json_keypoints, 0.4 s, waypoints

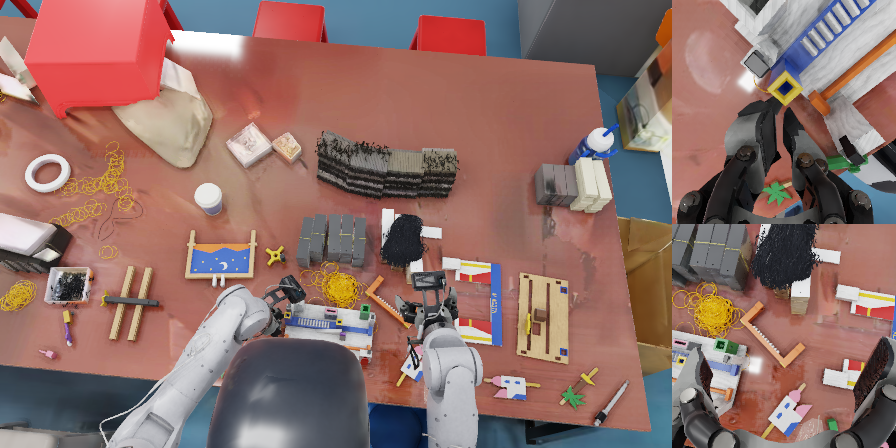R 459 -235 239, 79 13 -59, 16 -99 -1, 121. L 408 115 66, 17 -19 -97, -74 -67 0, 0. Camera 58 -50 1396, 44 2 -90, 8 -100 1
{"right": {"points": [363.8, -251.4, 310.2, 447.7, -166.0, 239.4, 470.4, -304.7, 238.6]}, "left": {"points": [386.7, 138.6, 182.2, 400.2, 108.5, 66.3, 415.0, 122.0, 66.3]}}

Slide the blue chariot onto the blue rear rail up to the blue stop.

{"left": {"points": [384.1, 96.8, 182.3, 397.5, 66.7, 66.4, 412.3, 80.2, 66.4]}}
